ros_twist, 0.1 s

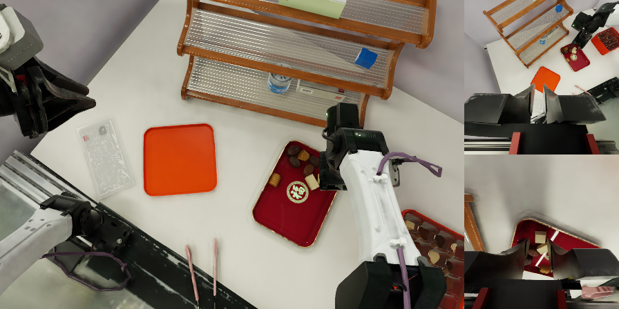R 411 -131 34, 17 -33 -93, -89 -46 0, 39. L 207 283 372, 80 -36 -48, -40 -92 1, 20. Camera 150 -1 762, 24 14 -96, 53 -85 1

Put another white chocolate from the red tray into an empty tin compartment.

right_twist: {linear: {x: 0.000, y: 0.000, z: 0.000}, angular: {x: 0.00, y: 0.00, z: 0.00}}
right_gripper: {position: 0.040}
left_twist: {linear: {x: 0.000, y: 0.000, z: 0.000}, angular: {x: 0.00, y: 0.00, z: 0.00}}
left_gripper: {position: 0.020}
